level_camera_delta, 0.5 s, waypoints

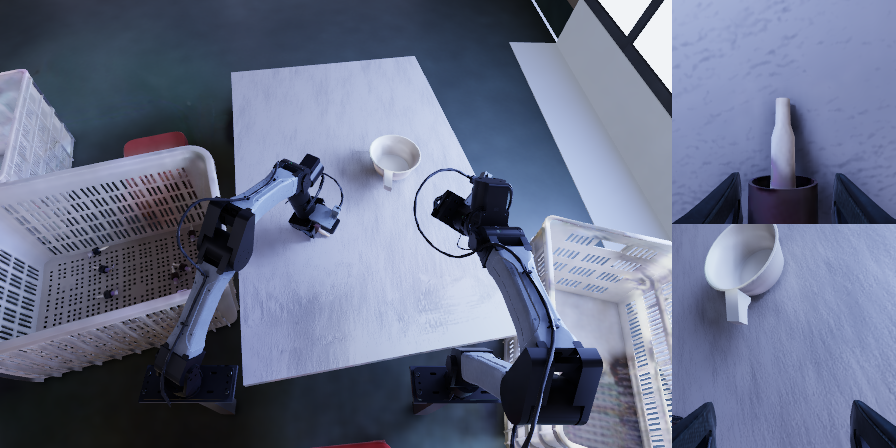R 284 707 517, -9 63 77, 87 43 -25, 65. L -43 911 585, 27 96 -5, -44 8 -90, 46. Camera 1344, 2 83 55, 100 -2 0

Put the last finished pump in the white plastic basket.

R500500500500500500501 L501500500499500500476
